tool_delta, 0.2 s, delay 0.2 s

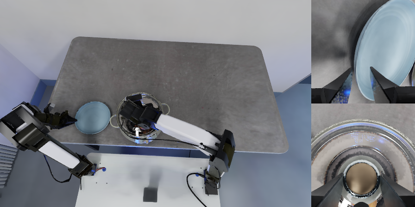R -62 717 295, -14 82 56, 97 -1 26, 45. L -429 862 283, 59 78 19, 73 -62 28, 24. Camera 902, 2 91 42, 100 -2 0

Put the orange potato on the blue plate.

R526517462501501500455 L480567461513503494515
